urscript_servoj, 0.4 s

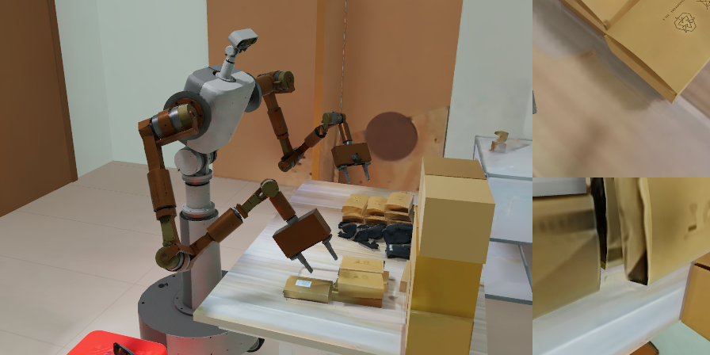R joints 136 -62 -93 -114 24 96 -66, 660 -362 107, 60 4 -80, 79 10 60, 83. L joints 55 80 -91 -124 -32 96 12, 587 364 123, 43 -44 -79, -72 -70 0, 84. Base. Camera 1066 -1714 892, -38 86 -34, 92 40 0
servoj([2.3727, -1.0848, -1.6176, -1.9953, 0.4148, 1.6685, -1.1454]) # right
rq_move(2) # right
servoj([0.9545, 1.3906, -1.5867, -2.1590, -0.5657, 1.6685, 0.2154]) # left
rq_move(1) # left
set_base([0.000, 0.000, 0.0000])

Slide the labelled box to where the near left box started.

servoj([2.3853, -1.0908, -1.5630, -1.9950, 0.4845, 1.7427, -1.2056]) # right
rq_move(1) # right
